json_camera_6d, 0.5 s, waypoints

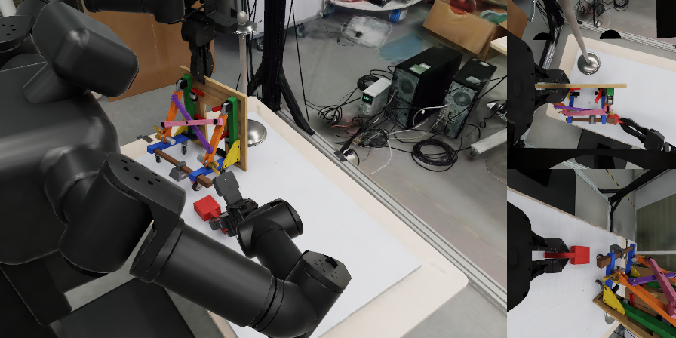R -96 140 1222, -42 11 90, 81 -41 43, 14. L -146 -262 1281, -1 72 69, -63 53 -57, 11. Camera 977, 0 -72 -70
{"right": {"position": [-0.096, 0.140, 1.222], "rotation": [-0.420, -0.904, -0.080, 0.805, -0.412, 0.426], "gripper": 0.014}, "left": {"position": [-0.146, -0.262, 1.281], "rotation": [0.780, 0.436, -0.448, -0.625, 0.534, -0.569], "gripper": 0.011}}

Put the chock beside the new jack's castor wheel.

{"right": {"position": [-0.095, 0.133, 1.232], "rotation": [-0.415, -0.905, -0.089, 0.805, -0.411, 0.427], "gripper": 0.000}, "left": {"position": [-0.144, -0.262, 1.284], "rotation": [0.780, 0.434, -0.450, -0.625, 0.518, -0.583], "gripper": 0.000}}
